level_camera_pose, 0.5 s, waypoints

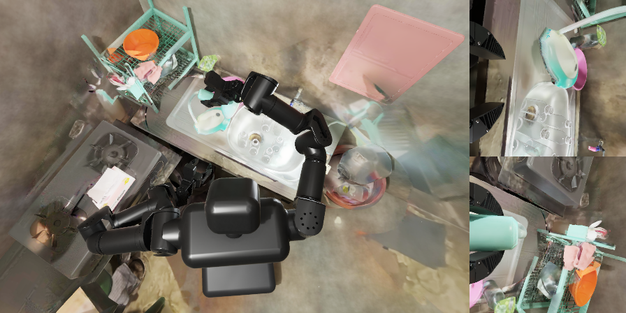R -135 926 598, -70 66 29, 26 -15 95, 47. L -162 1170 368, 32 51 80, 93 0 -37, 61. Camera 1311, 0 95 32, 100 1 0
R466732399430566529526485595047 L459793342532551580593500463061

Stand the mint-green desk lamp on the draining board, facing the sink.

R455742402430567526521485596001 L459793342532551580593500463062
